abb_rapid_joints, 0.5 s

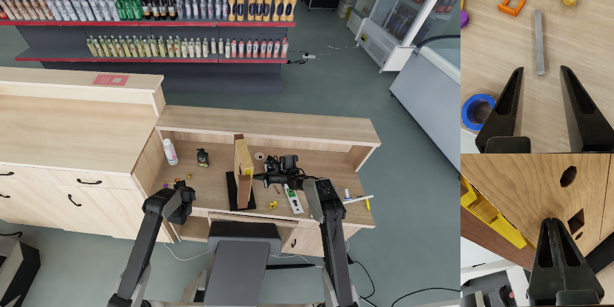R joints 13 134 -90 -10 53 -18, 488 -92 214, 27 89 -36, 87 -39 -29, 0. L joints -15 151 -61 -63 30 -14, 506 259 43, 82 26 -51, 29 -96 -2, 29. Camera -59 5 1013, 65 1 -76, 1 -100 0
T_ROB_R: MoveAbsJ [13.0,133.7,-90.3,-9.5,53.1,-18.0], vmax, fine, tool0;
T_ROB_R: g_MoveTo 0.0;
T_ROB_L: MoveAbsJ [-15.5,150.6,-61.0,-63.0,29.5,-14.0], vmax, fine, tool0;
T_ROB_L: g_MoveTo 28.5;

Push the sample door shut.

T_ROB_R: MoveAbsJ [14.1,133.8,-89.7,-11.2,52.4,-17.0], vmax, fine, tool0;
T_ROB_L: MoveAbsJ [-15.5,150.6,-61.1,-62.7,29.5,-14.3], vmax, fine, tool0;
T_ROB_L: g_MoveTo 28.0;
